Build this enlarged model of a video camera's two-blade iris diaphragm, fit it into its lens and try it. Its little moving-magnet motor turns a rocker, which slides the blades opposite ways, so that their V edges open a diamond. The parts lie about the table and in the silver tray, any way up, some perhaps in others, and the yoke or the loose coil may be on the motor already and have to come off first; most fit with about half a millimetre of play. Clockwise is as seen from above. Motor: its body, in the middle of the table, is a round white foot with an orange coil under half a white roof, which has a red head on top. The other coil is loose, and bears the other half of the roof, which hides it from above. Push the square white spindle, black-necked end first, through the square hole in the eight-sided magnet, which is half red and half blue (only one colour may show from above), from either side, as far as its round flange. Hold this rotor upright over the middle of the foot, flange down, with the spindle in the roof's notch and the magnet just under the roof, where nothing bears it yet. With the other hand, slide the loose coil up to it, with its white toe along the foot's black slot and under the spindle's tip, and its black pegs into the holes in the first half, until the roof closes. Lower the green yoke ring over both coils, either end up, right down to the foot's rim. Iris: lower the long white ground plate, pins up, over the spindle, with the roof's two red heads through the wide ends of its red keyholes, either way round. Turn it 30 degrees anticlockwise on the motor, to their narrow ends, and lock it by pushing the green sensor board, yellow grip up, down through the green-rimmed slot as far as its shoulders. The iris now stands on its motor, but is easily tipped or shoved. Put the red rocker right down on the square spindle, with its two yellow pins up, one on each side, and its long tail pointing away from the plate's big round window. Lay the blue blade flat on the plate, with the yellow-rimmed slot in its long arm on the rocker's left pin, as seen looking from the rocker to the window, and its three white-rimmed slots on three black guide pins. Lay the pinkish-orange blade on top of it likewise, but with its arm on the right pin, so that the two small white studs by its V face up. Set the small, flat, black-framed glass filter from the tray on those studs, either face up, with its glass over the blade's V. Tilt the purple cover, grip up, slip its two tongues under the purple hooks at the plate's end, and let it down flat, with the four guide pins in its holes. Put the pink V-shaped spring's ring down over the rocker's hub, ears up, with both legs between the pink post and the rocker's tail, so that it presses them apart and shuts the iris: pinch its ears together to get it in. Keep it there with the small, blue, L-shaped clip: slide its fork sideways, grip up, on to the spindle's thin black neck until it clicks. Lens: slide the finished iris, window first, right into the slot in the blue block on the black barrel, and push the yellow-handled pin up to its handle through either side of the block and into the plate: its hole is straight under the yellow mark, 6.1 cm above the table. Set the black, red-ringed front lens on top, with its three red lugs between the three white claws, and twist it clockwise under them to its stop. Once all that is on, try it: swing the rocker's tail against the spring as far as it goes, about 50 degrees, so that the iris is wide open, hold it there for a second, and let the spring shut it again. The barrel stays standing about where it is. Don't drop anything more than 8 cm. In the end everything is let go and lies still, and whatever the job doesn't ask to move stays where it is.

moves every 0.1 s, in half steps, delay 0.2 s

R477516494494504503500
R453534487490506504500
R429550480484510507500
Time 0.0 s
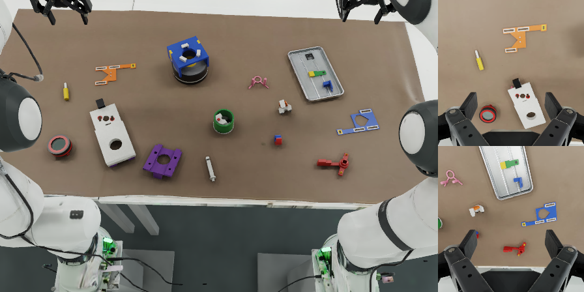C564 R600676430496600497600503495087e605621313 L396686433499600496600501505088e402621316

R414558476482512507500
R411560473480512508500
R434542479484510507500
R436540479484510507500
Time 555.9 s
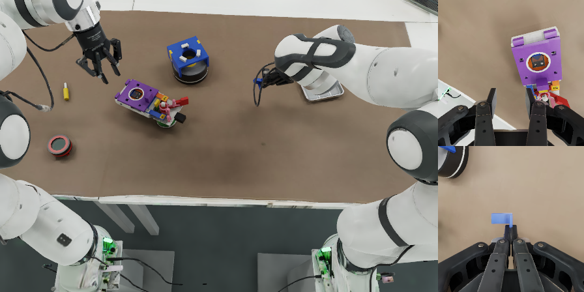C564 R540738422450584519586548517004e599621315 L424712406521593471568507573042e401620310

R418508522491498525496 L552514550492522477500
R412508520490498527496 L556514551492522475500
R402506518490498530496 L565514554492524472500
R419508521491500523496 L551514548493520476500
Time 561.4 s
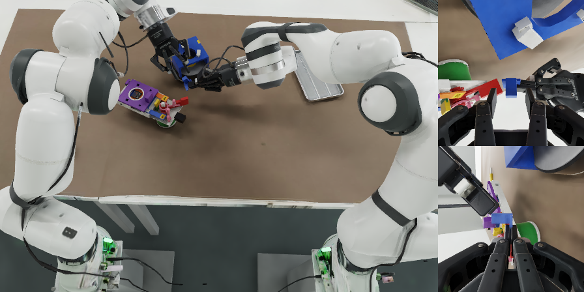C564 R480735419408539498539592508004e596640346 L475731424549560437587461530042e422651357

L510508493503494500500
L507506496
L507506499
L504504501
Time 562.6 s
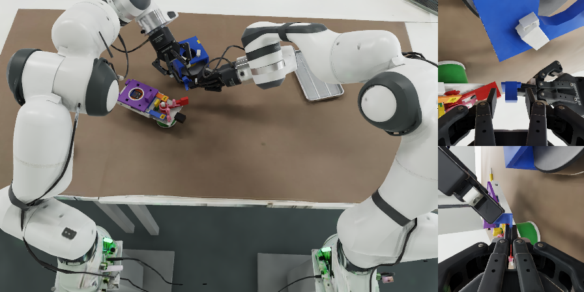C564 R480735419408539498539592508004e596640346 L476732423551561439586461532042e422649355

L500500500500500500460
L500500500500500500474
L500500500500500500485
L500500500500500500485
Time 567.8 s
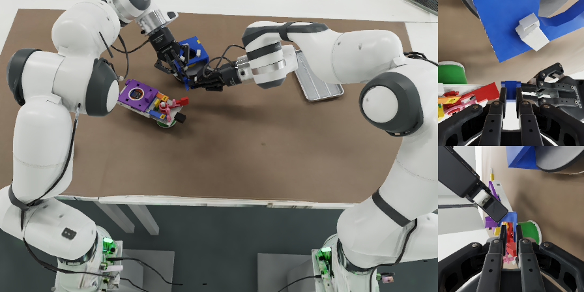C564 R480734419408539498539592508015e596639345 L476733423551561440586461533015e422648355

R530484493 L499496496
R531482489 L499496496
R531484489 L499496496
R530484487 L499496496
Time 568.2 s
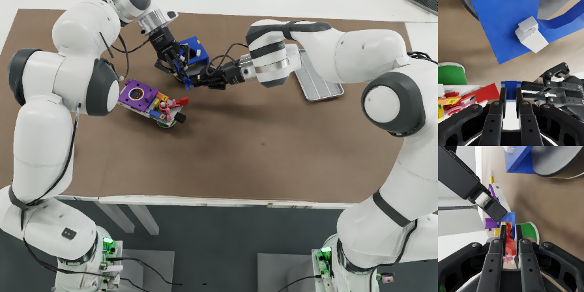C564 R483733420408539499539592507015e597638344 L476733423551561440586461533015e423649355

R528486489 L499496496
R527486487 L499496496
R524488487 L499496496
R518490487 L499496496
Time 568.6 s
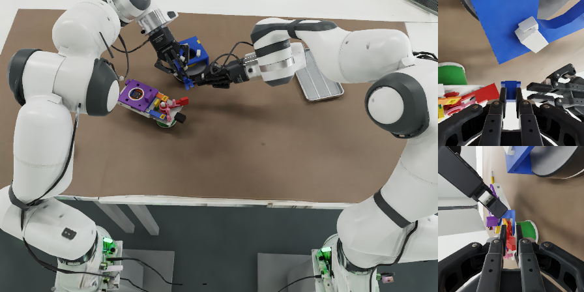C564 R486732421408539499539592507015e599637343 L476733423551561440586461533015e423649355

R514492486 L499496496
R510494487 L497498497
R509494486
R507494487
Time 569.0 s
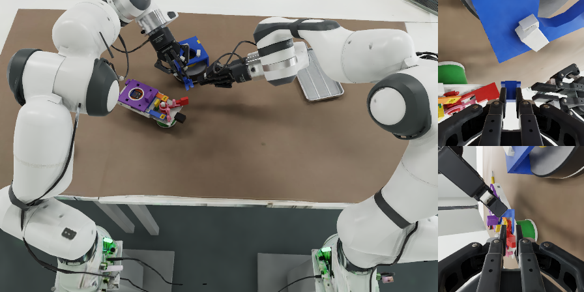C564 R488731420408539499539592507015e599636342 L476733423551561440586461533015e423649355

R507494487
R507494490
R507496493
R504500496
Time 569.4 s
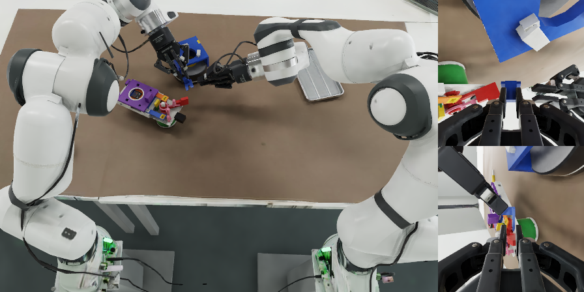C564 R488731420408539498539592507015e599636341 L476733423551561439586461532015e423649355

hold
hold
hold
hold
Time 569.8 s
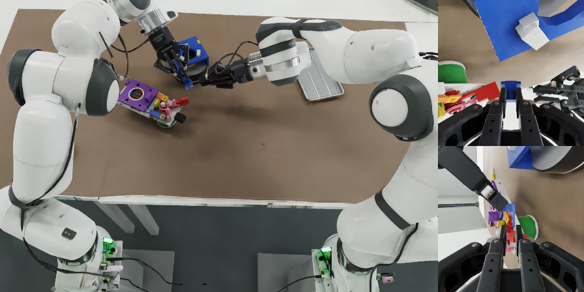C564 R489730419408539498539592508015e599635340 L476732423551561440586461532015e422649355

hold
R493496493510496490514
R489490483520492477514
R482480476527488468513
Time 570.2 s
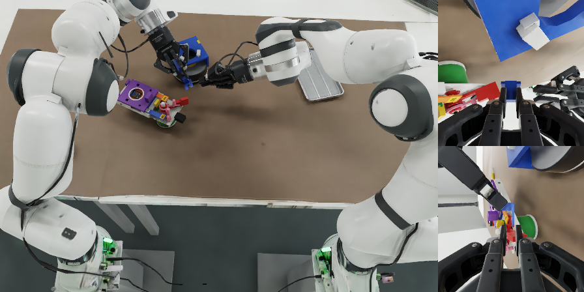C564 R489731418408540497539592508015e599634340 L476732423551561440586461532015e422649355

R477472472531488460500
R475466469533486459500
R479466467533486459500
R485470470531484460500
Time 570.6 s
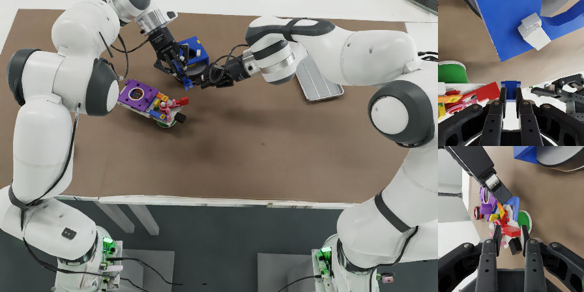C564 R487729415415553495550584522029e596632336 L476733423551561439586461533015e422649355

R487476473530482462500
R487478476528482463500
R486480477528480463500
R480480477527478465500
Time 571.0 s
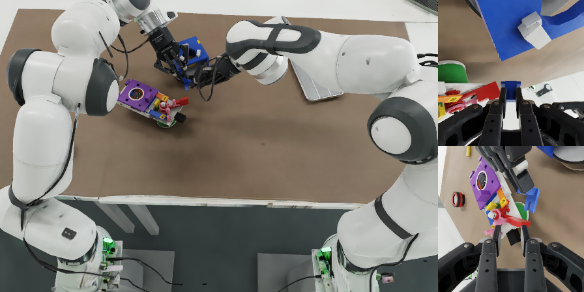C564 R484724409429570495563567539029e592627327 L476732422551561439586461533015e422648355

R473478476526476466500
R469478474523474469500
R466480472520472469500
R465488473517472469500
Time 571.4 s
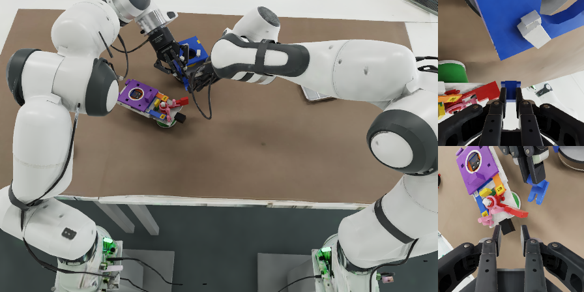C564 R483722405446584498569546555029e590625322 L476732422551561439586461533015e422648355

R465494473516470468500
R463504474513470468500
R460514477510468468500
R456526484509466469500
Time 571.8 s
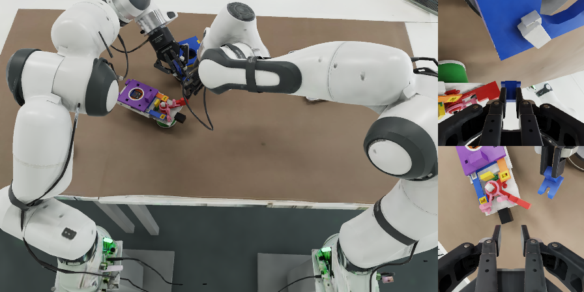C564 R482721399464593499567526569029e587625320 L476732422551561439586461533015e422648355

R452538489506466469500
R452548494503466469500
R452552497500466469500
R451562498497470475500 L489496491501512510490
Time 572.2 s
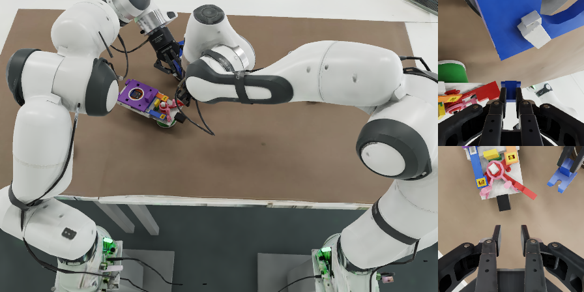C564 R482723394485599501559508580029e583627322 L476732422551561439586461533015e422648355

R449568497497474480500 L477490483503524517490
R452574500496482490500 L468482476503536525490
R456574501497488497500 L463474474504540530490
R462554501496492501500 L463474474504542533490
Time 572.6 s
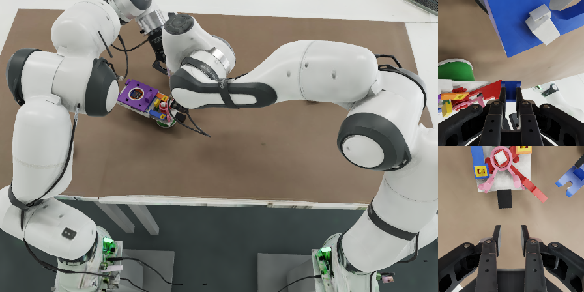C564 R480731392500600501548499588029e577632327 L473732420544564437589464527015e423648355

R465532504499496504500 L465478476504542533490
R460516506500496506500 L477484483501530524490
R460508506501496507500 L479490487500528523490
R460508503501496507500 L476494487499526521490
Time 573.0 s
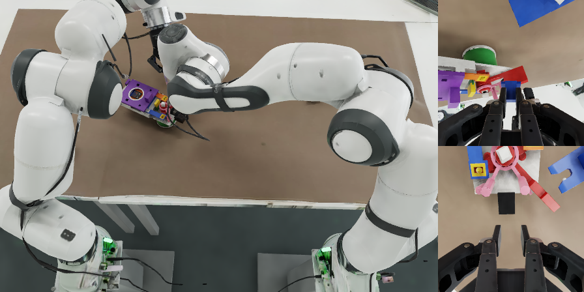C564 R480737392504600499546499589029e574636330 L467729416521570432597478508015e425648354

R462510501500496506500 L475496489499526521490
R467512501500496506500 L482498493500520517490
R476512504 L487504496500520517490
R486510506 L489510497500520517490
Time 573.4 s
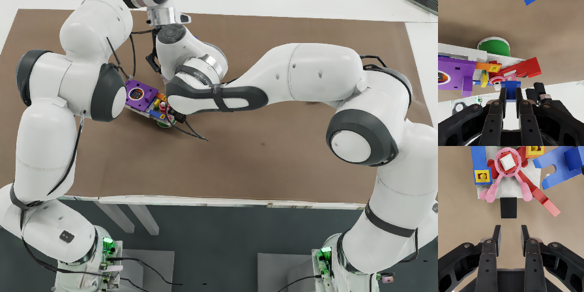C564 R477737392502600500545499589029e573636331 L464727413507572431599486496015e427648353

R496504504 L489514497499520518490
L490516499499520518490
R503494500 L493516501497518517490
R504494499 L497512503499514513490
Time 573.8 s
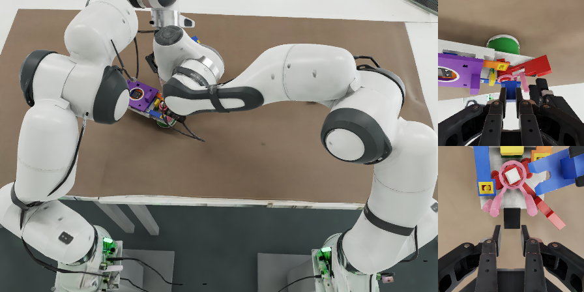C564 R474739393500600500545500589029e572638332 L462728412497572431599492487015e429648352

R506496497 L500508506497508508490
R506496497 L499504507499506507490
R506496497 L499502507499504507490
R506496497 L499500507499504507490
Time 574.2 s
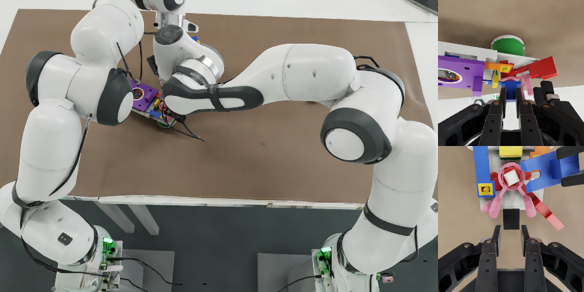C564 R474739393500600500545500589029e572638332 L461730411491572431598496482015e431649352

R506496497 L500500508497504506490
R506496497 L501502507499504504490
R506496497 L503504508
R506496497 L500504506
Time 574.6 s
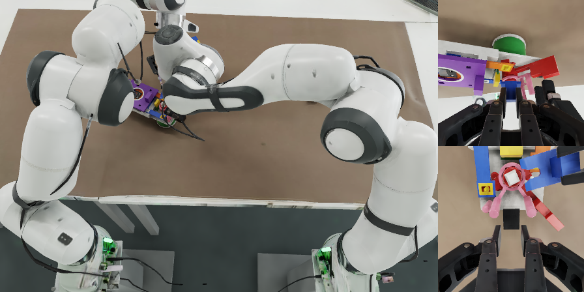C564 R474739393500600500544500590029e572638332 L461729411489571431598497481015e432650353

R506498497
R506500497 L499496501
R506502494 L497496500
R506502494 L499496499
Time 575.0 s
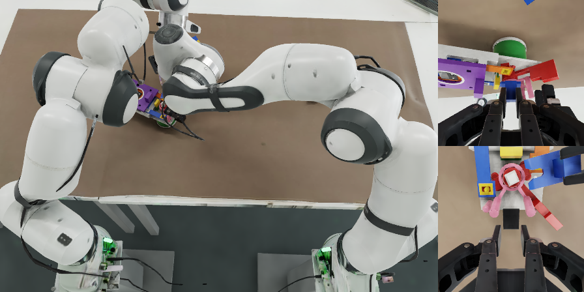C564 R474738393500600500544500590029e572638332 L461730412487571431598499480015e433652354

R504502496
R504500499 L500498497
L500498497
L500498497
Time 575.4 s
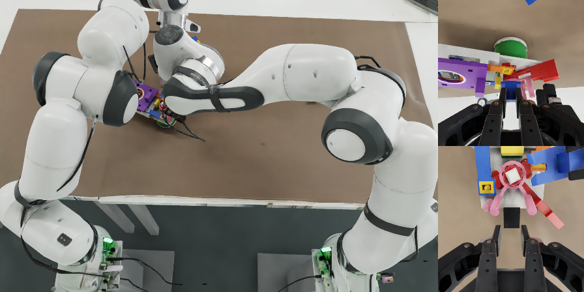C564 R474739393500600500544500590029e572637332 L461730412487571431598499480015e433652354

L500498497
L500498497
L500498497
L500498497
R499506499 L500498497
R499512499 L500498497
R499516499 L500498497
R497520500 L500500497
R496520501 L500500497
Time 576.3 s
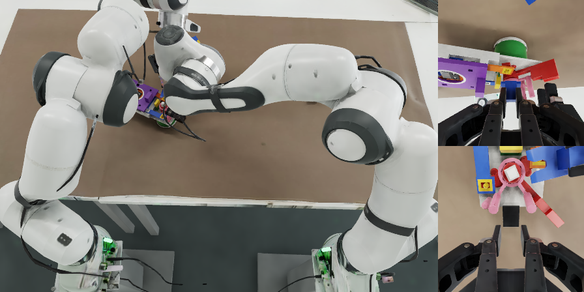C564 R475739392501600500544500590029e572637332 L461730412487571431598499480015e433652354

R493522504 L499500496
R490522507
R489524508
R487524510
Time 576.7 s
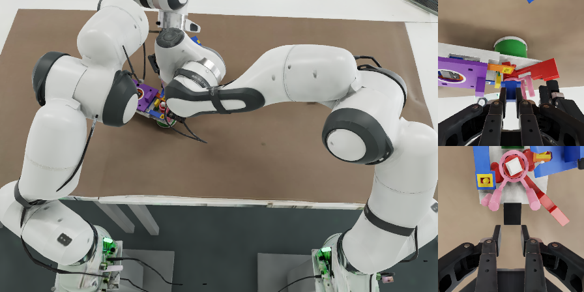C564 R476741391502600499544500590029e572637332 L461730412487571431598498480015e433652354

R486524511
R486524511
R484526513 L503502503
R483526511 L503502503
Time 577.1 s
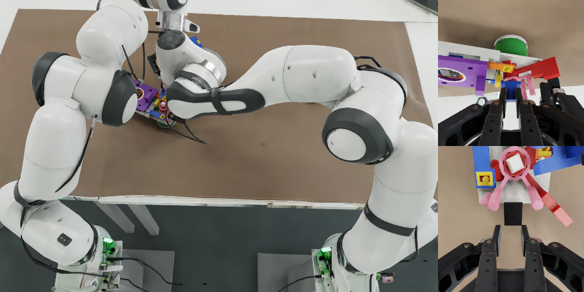C564 R477742391502600499544500590029e572637332 L460729412487571431598498480015e433652353

R483528511 L503502503
R482526513 L503502503
R483522514 L503502503
R483518514 L501502504
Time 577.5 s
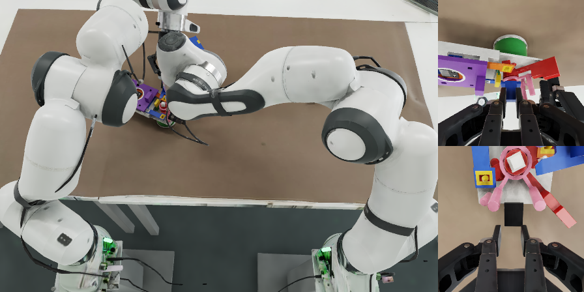C564 R477743391502600499544500590029e572637332 L461729411487571431598498480015e433652353

R483518514 L500502503
R483518514
R483518514
R486518511
R486514508
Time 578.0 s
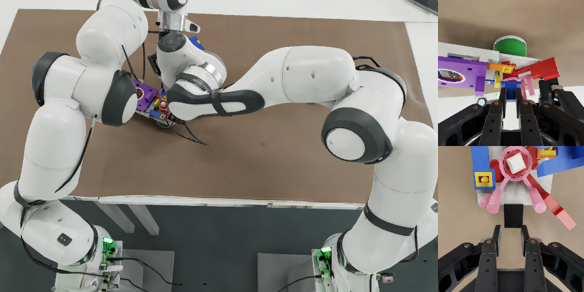C564 R477744391501600499544500590029e572638332 L461730412487571431598498480015e433652353

R489508506
R493498504
R494492503
R496490501
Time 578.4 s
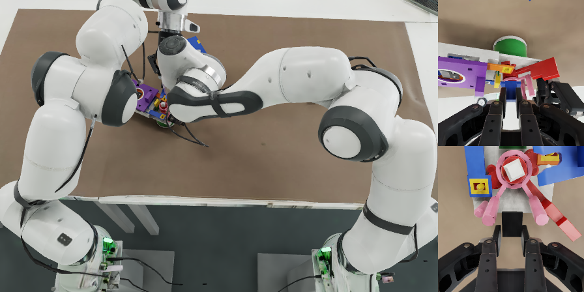C564 R475747392500600499544500590029e571639334 L461730412488571431598498480015e433652353

R499492499
R501496496
R504498496
R506500497
